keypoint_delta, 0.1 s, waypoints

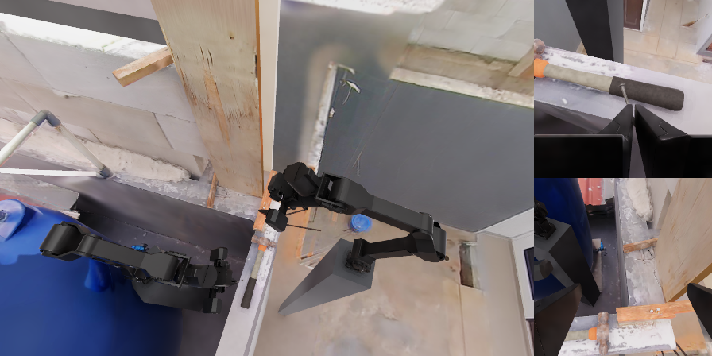R 7 689 320, -70 65 28, 36 -1 93, 86. L -104 890 113, 67 74 -2, -4 1 -100, 1. Camera 975, 1 87 49, 100 -1 0

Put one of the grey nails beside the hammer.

L515509460492501471498501461
